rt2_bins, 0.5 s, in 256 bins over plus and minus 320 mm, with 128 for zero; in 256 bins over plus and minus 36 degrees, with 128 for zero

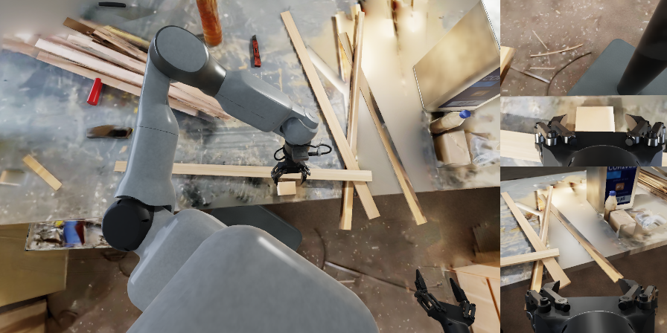R 294 -469 245, 76 27 -59, 34 -94 0, 89. L 328 -12 85, -33 -26 -91, -62 78 0, 88. Camera 111 12 972, 21 14 -97, 56 -83 0

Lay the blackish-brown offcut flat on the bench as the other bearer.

0 128 128 128 128 128 128 0 128 136 131 121 133 139 2
